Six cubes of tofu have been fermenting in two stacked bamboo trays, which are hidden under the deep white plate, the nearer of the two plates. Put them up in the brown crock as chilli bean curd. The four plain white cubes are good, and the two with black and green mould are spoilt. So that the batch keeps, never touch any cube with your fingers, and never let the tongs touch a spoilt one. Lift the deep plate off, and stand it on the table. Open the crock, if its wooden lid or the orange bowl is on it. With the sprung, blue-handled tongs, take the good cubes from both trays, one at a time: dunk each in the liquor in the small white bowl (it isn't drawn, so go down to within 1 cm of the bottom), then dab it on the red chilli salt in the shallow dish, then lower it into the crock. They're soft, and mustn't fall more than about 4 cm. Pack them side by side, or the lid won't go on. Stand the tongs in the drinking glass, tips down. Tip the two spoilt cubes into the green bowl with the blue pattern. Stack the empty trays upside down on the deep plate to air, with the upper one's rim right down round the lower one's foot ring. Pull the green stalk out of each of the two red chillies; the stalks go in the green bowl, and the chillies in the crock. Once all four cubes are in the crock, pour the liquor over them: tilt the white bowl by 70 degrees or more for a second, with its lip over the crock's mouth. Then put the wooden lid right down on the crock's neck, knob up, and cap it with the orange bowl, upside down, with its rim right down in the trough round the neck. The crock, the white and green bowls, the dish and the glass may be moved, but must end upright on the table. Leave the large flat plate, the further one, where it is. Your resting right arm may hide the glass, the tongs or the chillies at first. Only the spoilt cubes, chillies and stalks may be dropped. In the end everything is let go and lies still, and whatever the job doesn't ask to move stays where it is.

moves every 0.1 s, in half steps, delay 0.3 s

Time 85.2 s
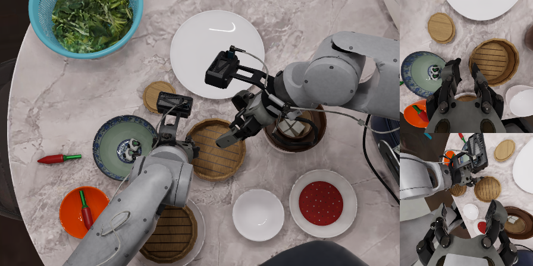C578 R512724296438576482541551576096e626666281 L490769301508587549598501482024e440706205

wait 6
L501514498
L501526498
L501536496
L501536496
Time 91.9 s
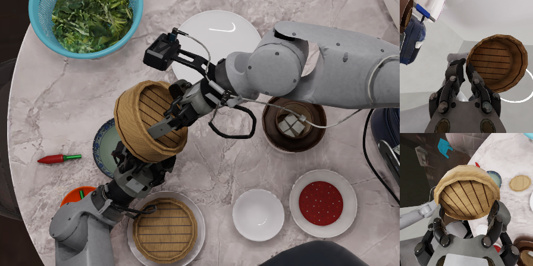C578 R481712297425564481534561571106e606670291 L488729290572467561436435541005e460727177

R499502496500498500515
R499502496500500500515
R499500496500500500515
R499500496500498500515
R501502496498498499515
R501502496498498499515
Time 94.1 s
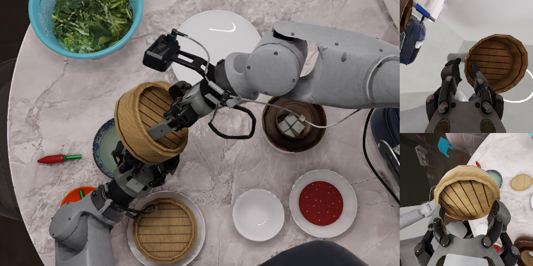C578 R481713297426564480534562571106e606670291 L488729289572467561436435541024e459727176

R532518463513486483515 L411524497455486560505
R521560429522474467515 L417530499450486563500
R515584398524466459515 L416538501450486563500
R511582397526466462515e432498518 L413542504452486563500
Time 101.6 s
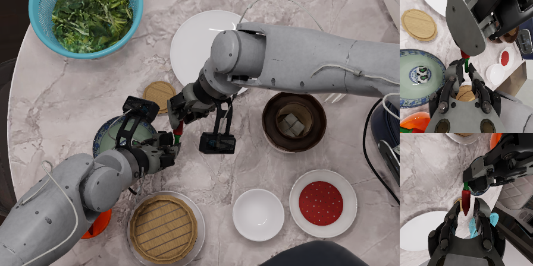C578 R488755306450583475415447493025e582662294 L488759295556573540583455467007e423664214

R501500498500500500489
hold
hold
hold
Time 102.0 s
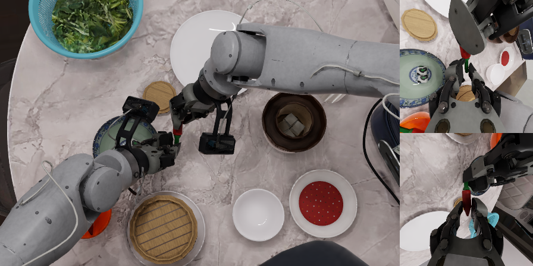C578 R488755306450583475415447493019e582662294 L488759295556573540583455468007e423664214

hold
L498504487
L496508470
L483520458499498502494
R502502507 L472528452499496504494
R521500506497502495490 L431536492501484511494
R541498508496504491490 L400544529502476515494
R583496510494506479490 L388544549506474516494e496532486
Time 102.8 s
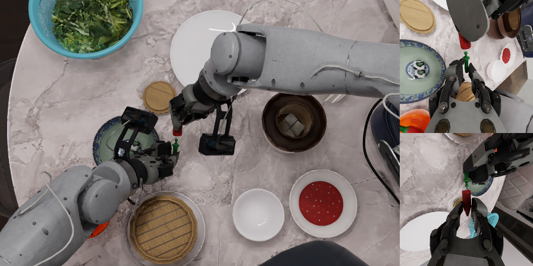C578 R488755306450583475416447493019e583662294 L486761289555573541583455468007e421664211

R613496506491508472490 L395542546504476516494e497538489
R624496509490510470490 L428530531502482509494
R625496507489510472490 L454518522502490507494
R625494507489510472490e555480491 L480508511
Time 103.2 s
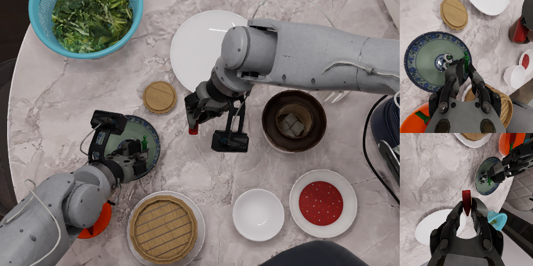C578 R497755306456586473411454496019e586660294 L470768293542576549591464478007e419666208

R626496505490510470490 L494502505
R624498505489512472490
R624502505489510472490
R609518505493508475490
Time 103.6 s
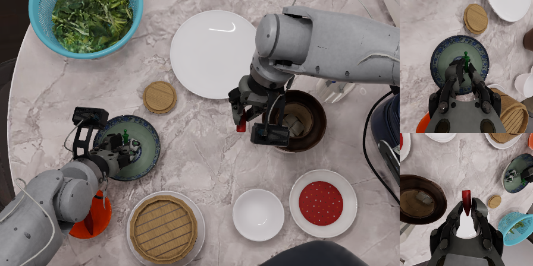C578 R525755307476592468403477506019e597655293 L459772298534577553594469486007e419670207

R592532506494508477490
R552536501495506488490
R521534500e482504505
R503520497e482498505
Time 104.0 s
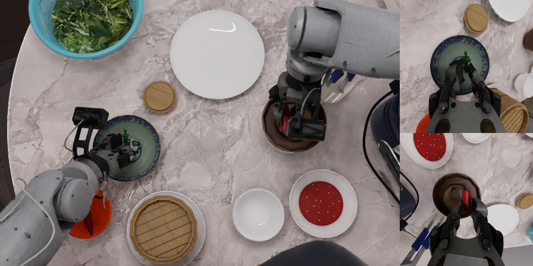C578 R548757308491593463401496513019e603652291 L459772298534578553594469486007e419670208

R504508499
hold
hold
hold
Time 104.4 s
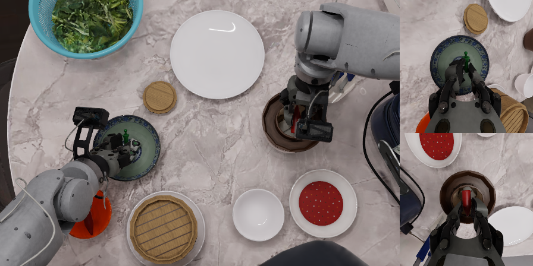C578 R553762308494592462401499515019e601653292 L459772298534578553594469486007e419670208

R500498500500500500516 L500500500500500500534
R499498502500500500516 L500500500500500500534
R498500499500500500513 L500500500500500500527
L500500500500500500508
hold
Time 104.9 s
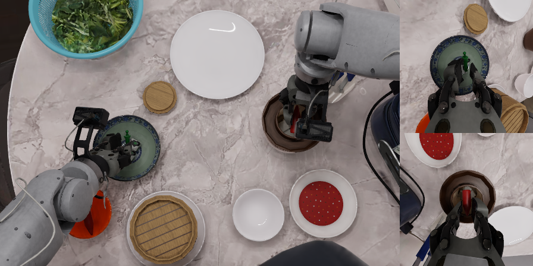C578 R553762308494592462401499515026e601653292 L460772298534578553594469486023e419670208

hold
hold
hold
hold
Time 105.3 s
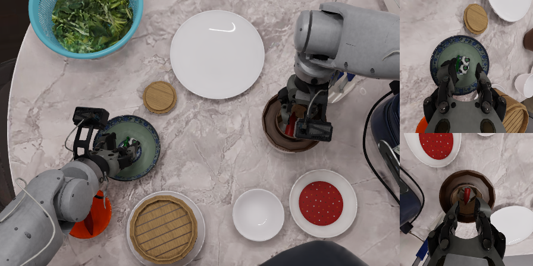C578 R553762308494592462401499515034e601653292 L460772298534578553594469486040e419670208

R494478498 L498482499
R488456497 L496462501502502501500
R437460482508494509500 L476446505510520507500
R390476464514490515500 L458444507516536515500
R361484447514486517500e452488507 L444448507519540520500
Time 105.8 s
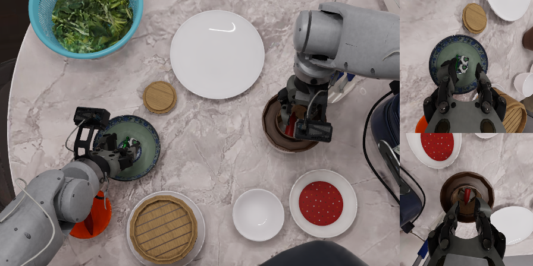C578 R552760307494592462401500515034e601652292 L460770297534578553594469485040e418669207

R362488445514486515500e435490508 L442450506519542520500
R363490448514486515500 L442450506519542520500e490482485
R362488445514486515500 L441450508519542520500e490486485
R364492444514486515500 L449452510518536516500
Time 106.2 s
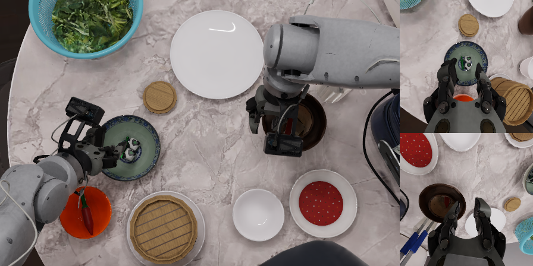C578 R534755302488594469401491511034e598649292 L455761298540576552590479462040e416663205

R361492441513486514500e407498496 L453456511516532515500
R364498437512486516500e400500492 L467470507511522512500
R365500440516486515500 L476480505507512506500
R370508433516486515500 L490492499501506502500
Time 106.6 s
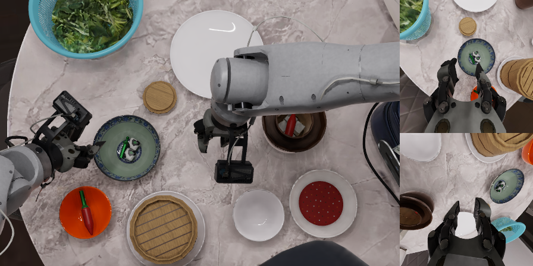C578 R504753292479596480402479500034e582650293 L445750299547575548573498432040e415659203

R369514426514486515500 L493498502
R374522419513486514500 L498500499
R374524417514486517500
R382532418513488514500
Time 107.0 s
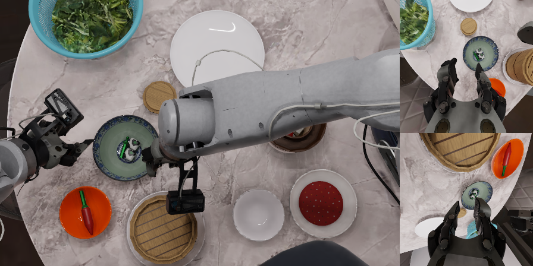C578 R477754281470595489406469489034e563652290 L441747300548575547567504426040e415658203

R389540422511490512500
R415556440508492509500
R439568453505494506500
R468558474
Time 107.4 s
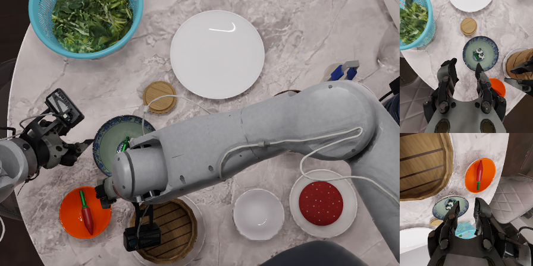C578 R453759267461592495410461478034e546661283 L442747300547575547567504426040e415657203

R480538482
R490518493e496524493
R497508497e504516501
hold
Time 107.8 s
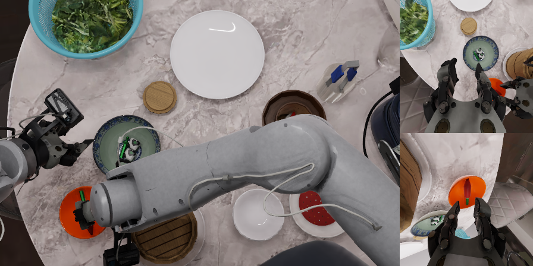C578 R442769259459591497412459474034e535670274 L441747300547575547567504426040e415657203

R501500504
R501500504
hold
hold
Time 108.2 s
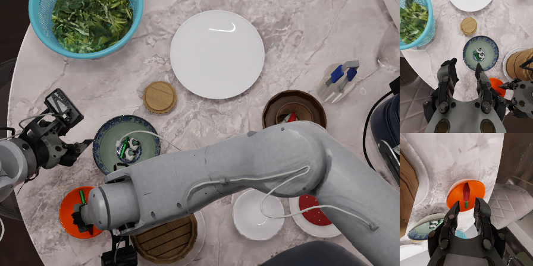C578 R441771258459591497412459474034e534673273 L441747300547575547567504426040e415657203

hold
R496510501492498500500
R491522502482496497500
R487534502485498496500
R484540499492498498500
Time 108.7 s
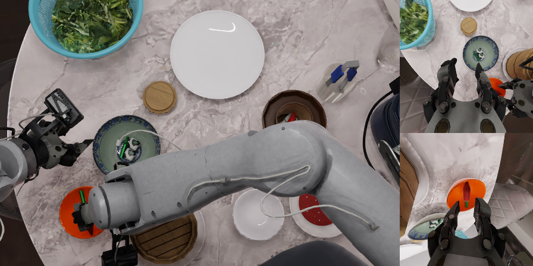C578 R441771258459591496413459474034e534674273 L441747300547575547567504426040e415657203

R488532492
R492522493e496532484
R495510496500500500474e502522494
R498504491496502501474
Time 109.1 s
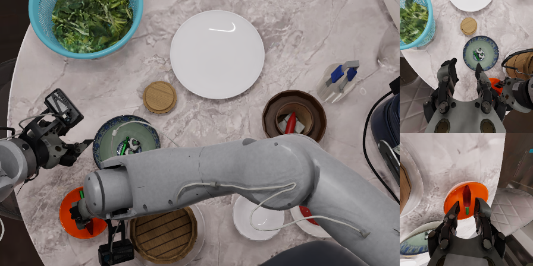C578 R439777258460591487412458476034e532678269 L441747300547575547567504426040e415657203

R501500498498500499483
R500500500500500500489
R498500499500500500489
R499500498500500500489
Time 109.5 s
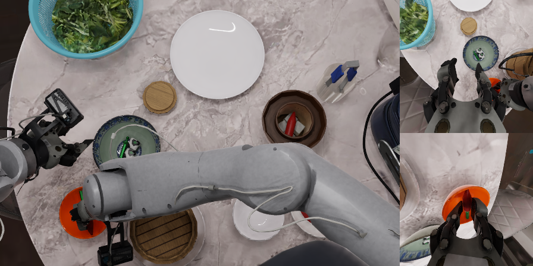C578 R438779258461591487412458476020e532682267 L441747300547575547567504426040e415657203

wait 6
R502474501
R502446501
R514430529513488504490
R534430556527474506490
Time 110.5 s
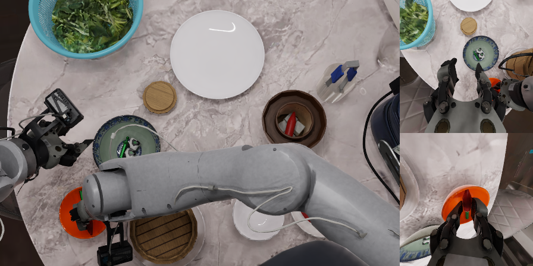C578 R438779258461591487412458476020e531682267 L441747300547575547567504426040e415657203

R556446581542462506490
R565460592550456506490
R566472594550454506490e552434542
R563474591550454506490e551442534
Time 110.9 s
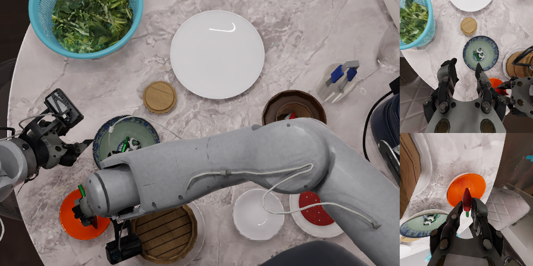C578 R443768262460591493417461460020e536670275 L441747300547575547567504426040e415657203

R554478585548456506490 L508496500502514507500
R547482582550456506490 L516494503504526516500
R541484581550456506490 L529486508507542527500
R542486579548454506490 L540482507507556533500
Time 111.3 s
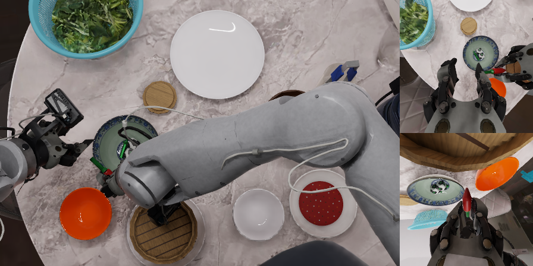C578 R455762280455589511439478424020e545657282 L441747299547575546565505424040e415657204

R535488573546458505490 L543480510506560535500
R534490570544462505490 L540480512508558536500
R524492547530472503490 L537482509507556533500
R518494532518484501490 L538484507506552531500
